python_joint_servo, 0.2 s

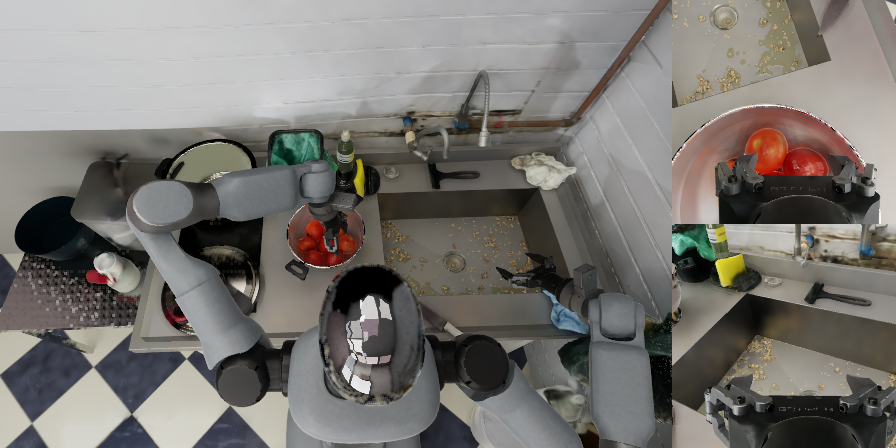R joints -143 47 110 122 55 -32 -49, 299 -450 168, 73 34 -60, 40 -92 -4, 102. L joints 121 61 -82 -105 -62 33 52, 387 20 134, -7 -23 -97, -95 31 0, 79. Camera -119 42 1150, 49 0 -87, -3 -100 -1
right.servo_j([-2.496, 0.822, 1.920, 2.123, 0.954, -0.563, -0.860])
right.gripper.move(0.102)
left.servo_j([2.118, 1.068, -1.438, -1.825, -1.084, 0.572, 0.915])
left.gripper.move(0.079)

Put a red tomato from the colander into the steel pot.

left.servo_j([2.115, 1.191, -1.337, -1.750, -1.220, 0.562, 0.812])
left.gripper.move(0.078)
